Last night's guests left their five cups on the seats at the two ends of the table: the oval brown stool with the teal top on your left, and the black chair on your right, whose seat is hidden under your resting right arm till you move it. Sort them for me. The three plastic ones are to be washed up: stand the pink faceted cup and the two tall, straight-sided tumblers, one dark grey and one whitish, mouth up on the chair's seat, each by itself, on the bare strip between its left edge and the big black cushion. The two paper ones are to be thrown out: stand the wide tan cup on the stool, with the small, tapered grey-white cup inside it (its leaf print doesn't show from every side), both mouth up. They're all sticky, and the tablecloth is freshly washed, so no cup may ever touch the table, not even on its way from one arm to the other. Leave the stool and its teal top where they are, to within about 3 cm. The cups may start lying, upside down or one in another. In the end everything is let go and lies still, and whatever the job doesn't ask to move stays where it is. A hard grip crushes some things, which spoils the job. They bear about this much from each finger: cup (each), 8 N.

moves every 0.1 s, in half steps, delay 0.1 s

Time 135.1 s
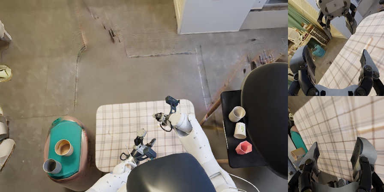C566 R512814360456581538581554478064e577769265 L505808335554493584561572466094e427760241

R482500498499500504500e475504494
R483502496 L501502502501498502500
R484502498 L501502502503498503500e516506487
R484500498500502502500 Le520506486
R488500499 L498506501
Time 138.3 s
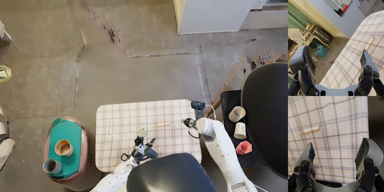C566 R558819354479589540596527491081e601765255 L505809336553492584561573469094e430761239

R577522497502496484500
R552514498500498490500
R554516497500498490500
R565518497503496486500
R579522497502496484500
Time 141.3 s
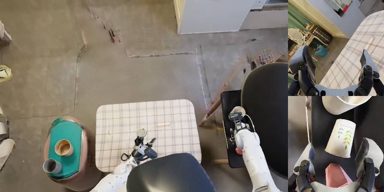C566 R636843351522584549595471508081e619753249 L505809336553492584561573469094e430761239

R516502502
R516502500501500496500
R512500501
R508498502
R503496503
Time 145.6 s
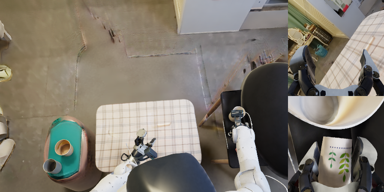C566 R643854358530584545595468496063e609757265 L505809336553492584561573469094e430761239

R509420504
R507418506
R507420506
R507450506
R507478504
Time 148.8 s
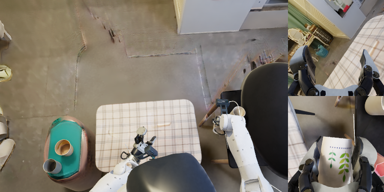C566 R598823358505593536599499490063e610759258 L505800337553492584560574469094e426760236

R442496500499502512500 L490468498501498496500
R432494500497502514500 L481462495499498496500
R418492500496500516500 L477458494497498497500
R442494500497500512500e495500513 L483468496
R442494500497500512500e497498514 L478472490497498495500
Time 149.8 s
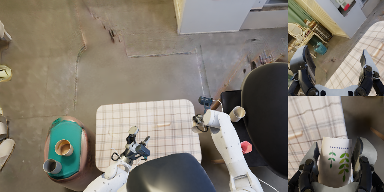C566 R568820358486594531597519485063e602762263 L495786332550494586567566466094e414755227

R420494499496502516500e485500519 L464484487492496492500
R447496499498500510500 L476486490496498493500
R445496499497500512500 L498502500494498492500
R435496498495502513500 L512516511492496492500
R422494499494502515500 L519522515490496491500
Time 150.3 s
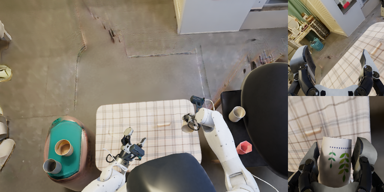C566 R552818358476593528594530482063e597763266 L491786331547497588573558463094e412753224

R443496498497502512500 L514516512493498494500
R445496499497502512500e489500512 L519516513495500495500
R435496498497502514500e482500514 L529524517495498495500
R426494498497500514500 L534526521495498495500
R443496496495500511500 L523518514
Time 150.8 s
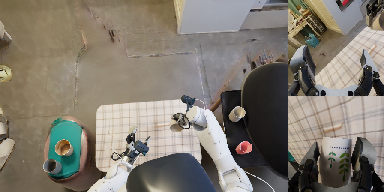C566 R536817358465590526589540479063e591765269 L497792335545500589577551461094e419757227

R445496499495502511500 L524520512499500498500
R435496498497502514500 L530528514497500497500
R424494498496502516500 L532532514495498497500
R445496499497502512500 L522522510
R455496499498500510500 L515518499
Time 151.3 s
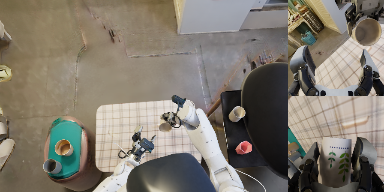C566 R521815357457587524584549476063e583766270 L504798338545502589578548460094e426760230

R459496498496500509500 L510518494500500498500
R473496500499502506500e485502502 L505512497e507502504
R479498501499502504500 L503510497
R484500498e490502500 Le498500508
R490500498e494502499 Le490498514
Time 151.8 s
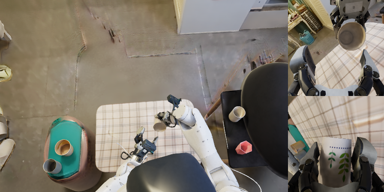C566 R515815357453585523581552475063e579767271 L506802336545502589579547460094e428761232

R488498499499500504500 L500502500
R488498499e494502500 Le495498511
R492500498e496500499 Le492498515
R490500500 L500500500
R490498500
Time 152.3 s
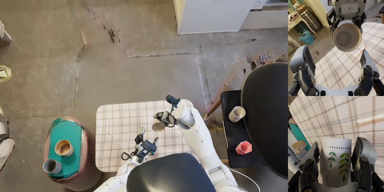C566 R513815357452584523581553474063e578767271 L506803336545501589578547459094e426761234

R492498498
hold
R496500499
R496500499
R496500499
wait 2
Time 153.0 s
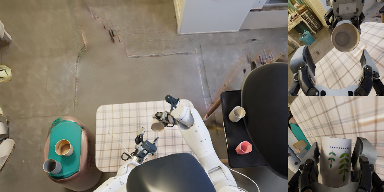C566 R512814357451584523580553474063e577767272 L506803336545501589578547460094e426761234

hold
R491494502498500501500
R484490506495500503500
R479484509493498502500
R477484509491498502500
R486488507
R495496503
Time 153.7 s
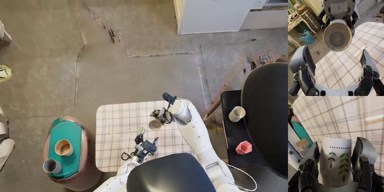C566 R508811359450585519580553472063e575765276 L506803336545501589578547460094e427761235

hold
hold
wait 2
L511500521
L521500540500498500500
L517498533
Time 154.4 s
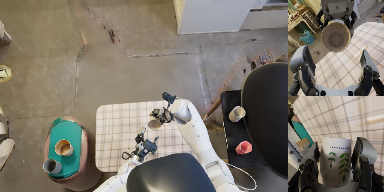C566 R508812359450585518580553472063e575765276 L507802340544501590579548461094e428761236

L514502526
L514504528
L516500529
L513502522498500501500
L509504515
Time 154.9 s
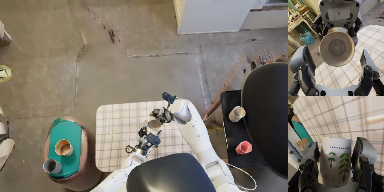C566 R508812359450585518580553472063e575765276 L510803346543501590579548462094e433762242

L508500510500500500495
L507502512500500500495
L509502515500502500495
L509500515500502500495
L507502512498500501495
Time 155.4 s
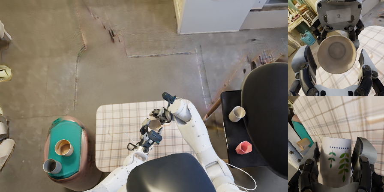C566 R508812359450585518580553472063e575765276 L512803349543501590579548462087e435762244

L506500508498500500495
L504500501500502500495
L502502499500502500495
L502502500498502500495
L502502500498502500495
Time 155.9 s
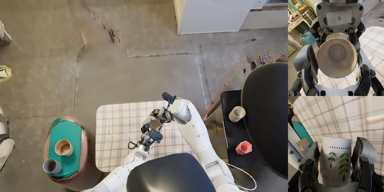C566 R508812359450585518580553472063e575765276 L513802350543501590579548462079e436762245

L502502500500500500495
L500502500500500500495
L500502500500500500495
L500500500500500500495
hold
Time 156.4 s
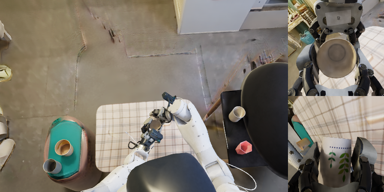C566 R508812359450585518580553472063e575765276 L513803350543501590579548461072e436762245

hold
hold
R500500500502500500520
R500500500502500500520
R500500498500500500513
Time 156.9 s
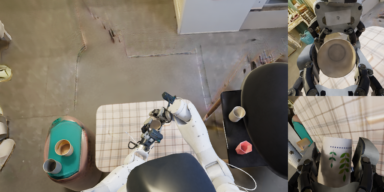C566 R508811359450584519580554472080e575765276 L513803350543501590579548461071e436762245

hold
hold
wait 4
R511484497 L475502494494498500500
R520466493 L448504487488494499500
R529452493 L433506479484492496500
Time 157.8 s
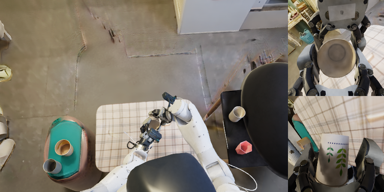C566 R509808358450584518580554472082e577765276 L507803349541505591580546461071e432761243

R529446493 L432504477484494496500
R529444493 L431502479484494496500
R526442496 L429502480484492496500
R523440498 L431502479486492499500
R523438499e547476520 L432504477486494499500
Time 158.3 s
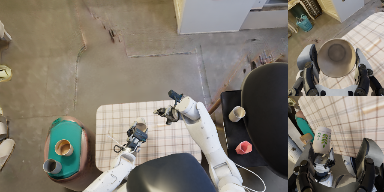C566 R516795355449584517580553472082e585763277 L489804345535517592584538461071e420758235

R514460501e541478518 L456502485490496498500
R509484504 L456502485490496498500
L443504482486494497500
L427506480484492498500
L456502485490496500500
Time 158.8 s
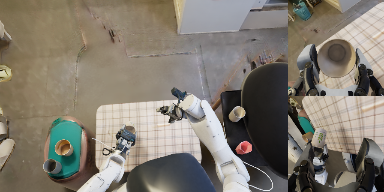C566 R518790355450584518580554472082e590760279 L474805340530527591587531462071e411753229

Re518488509 L456500485490496498500e482484475
Re520486509 L443504482486494497500e475478469
R503502503 L425506479486492499500
L456502487492496500500
L456502487490496500500
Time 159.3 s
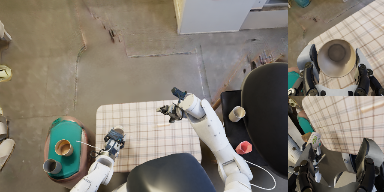C566 R518790355450585519580553472082e592758280 L461806337526536590589526464071e403747223

L443502482486494497500
Re517488506 L427504480484494498500
Re519488507 L456502485490496498500
R506502501 L454500486492496500500
L443504482486494497500
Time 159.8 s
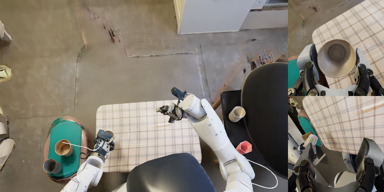C566 R518789355450585519580553473082e594757280 L448807333523545586592519466071e397740220

L426504482484492498500
L454502486492496500500
L456502485492496500500
L443504480486494497500
L427502480484494498500
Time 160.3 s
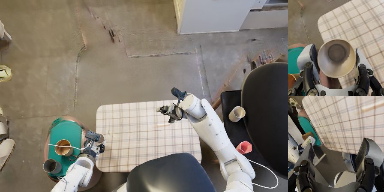C566 R518789355450584518580554472082e594757280 L433808329519554582594513470071e391732218

L453502488490498500500e490478489
L456502487492496500500e493482488
L441506481486492497500
L425506479484494500500
L450502487489496501500
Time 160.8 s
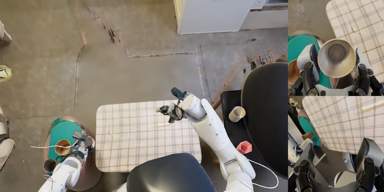C566 R518789355450584518580554472082e594757281 L418809325516563576596507473071e387724216

L452504486490496500500
L441506479486494497500
L429506480485492501500
L452504486489496501500
L462502488492498500500
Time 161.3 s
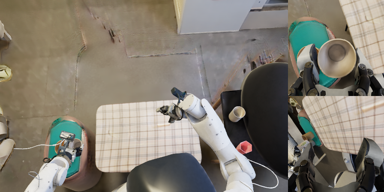C566 R518789355450584518580554472082e594757281 L405809321513571570597504477071e384717217

L464504489492496498500e497490497
L463504491494496500500e499494496
L471502491494498499500
L478502490494498499500
L481502493
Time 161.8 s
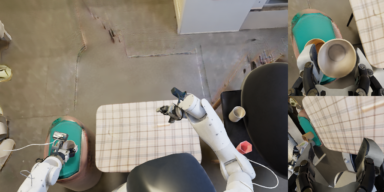C566 R518789355450584518580554472082e594757281 L398810319513574566598501480071e383714217

L485504494496498501500
L485504494
L484500496498500500500
L484500496496500499500
L491502496
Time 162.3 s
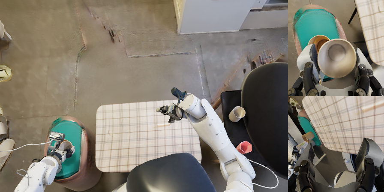C566 R518789355450584518580554472082e594757281 L394810318512576564598500481071e382713217

L497500497
hold
hold
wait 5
L483500512
L463500524502500499500
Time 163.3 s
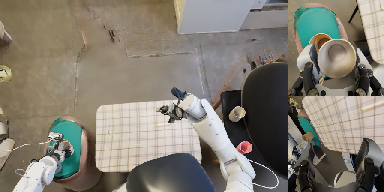C566 R518789355450584518580554472082e594757281 L393810318513577563598500480071e382714218

L444508534
L440518535502498499500
L454538526
L471552516
L490538508
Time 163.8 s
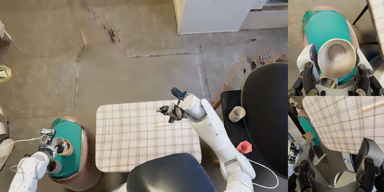C566 R518789355450584518580554472082e594757281 L382817325513575564598499481071e384722222

L497532505
L499534504
L502538499
L500530500
L500524502
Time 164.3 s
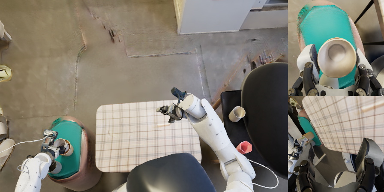C566 R518789355450584518580554472082e594757281 L382825325513575564598499481071e388729224

L500520502
L500516502
L500510500
L502512500
L502514500
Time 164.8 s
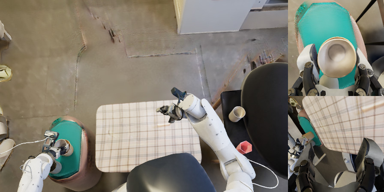C566 R518789355450584518580554472082e594757281 L381828325513575565598499481071e389732226

L502516500
L500510500
L500504500
hold
hold
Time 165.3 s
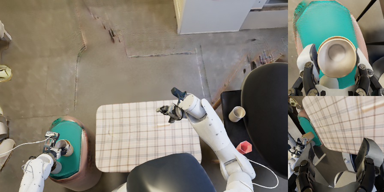C566 R518789355450584518580554472082e594757281 L381830325513575564598499481071e390733226

L501502502500500500514
L502502500500500500514
L500502500500500500509
hold
hold
